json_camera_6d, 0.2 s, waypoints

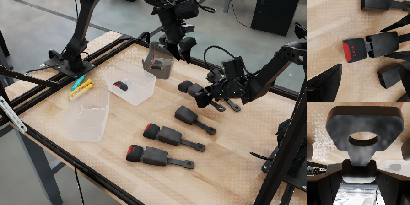R 178 -37 1043, -57 1 82, -73 44 -51, 50. L 108 -161 1018, 37 79 49, 47 30 -83, 61. Camera 705, 0 -76 -65
{"right": {"position": [0.178, -0.037, 1.043], "rotation": [0.372, 0.896, 0.243, -0.734, 0.444, -0.513], "gripper": 0.050}, "left": {"position": [0.108, -0.161, 1.018], "rotation": [0.801, -0.539, 0.258, 0.468, 0.297, -0.833], "gripper": 0.061}}

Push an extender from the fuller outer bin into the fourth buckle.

{"right": {"position": [0.178, -0.027, 1.051], "rotation": [0.381, 0.898, 0.221, -0.735, 0.439, -0.516], "gripper": 0.009}, "left": {"position": [0.107, -0.161, 1.018], "rotation": [0.804, -0.537, 0.256, 0.465, 0.298, -0.833], "gripper": 0.060}}
